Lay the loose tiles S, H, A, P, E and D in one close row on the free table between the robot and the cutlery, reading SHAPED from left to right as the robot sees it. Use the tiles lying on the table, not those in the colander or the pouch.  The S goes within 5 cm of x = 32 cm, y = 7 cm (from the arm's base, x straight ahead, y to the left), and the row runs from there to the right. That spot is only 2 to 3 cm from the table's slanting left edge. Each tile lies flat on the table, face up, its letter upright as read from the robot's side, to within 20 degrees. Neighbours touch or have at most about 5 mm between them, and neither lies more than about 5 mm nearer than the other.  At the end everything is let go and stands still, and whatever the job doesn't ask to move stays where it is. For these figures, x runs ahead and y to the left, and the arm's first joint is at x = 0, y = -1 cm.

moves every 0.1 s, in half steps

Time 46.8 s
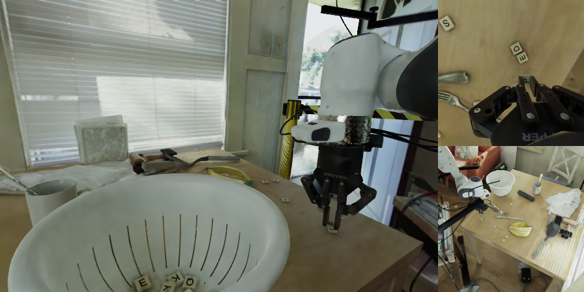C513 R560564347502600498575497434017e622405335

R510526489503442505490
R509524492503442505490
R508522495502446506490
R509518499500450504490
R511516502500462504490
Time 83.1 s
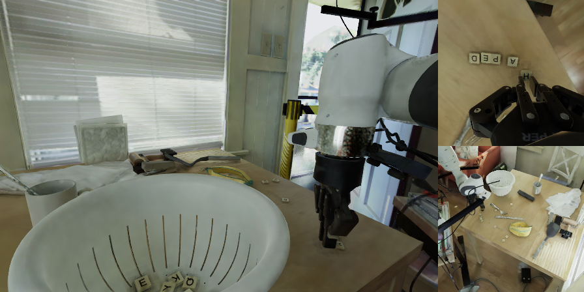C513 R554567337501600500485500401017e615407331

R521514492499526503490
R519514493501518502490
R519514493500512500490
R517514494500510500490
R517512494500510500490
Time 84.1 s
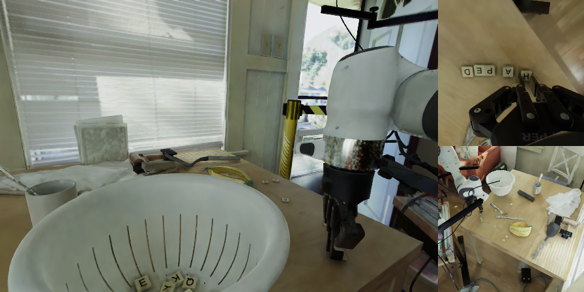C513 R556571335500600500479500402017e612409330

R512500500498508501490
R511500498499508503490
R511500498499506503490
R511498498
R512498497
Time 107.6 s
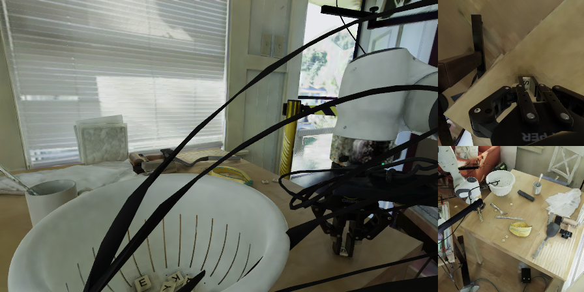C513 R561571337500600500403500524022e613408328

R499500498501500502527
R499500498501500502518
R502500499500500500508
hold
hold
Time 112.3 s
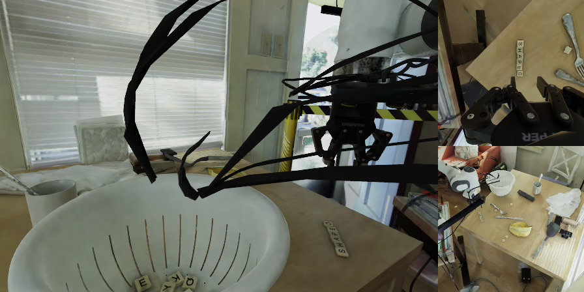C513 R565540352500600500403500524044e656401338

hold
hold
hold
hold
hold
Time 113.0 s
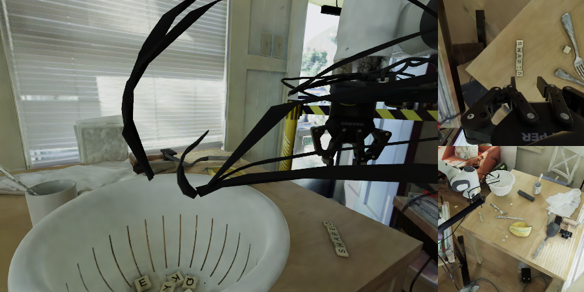C513 R565539352500600500403500524044e656401338

done
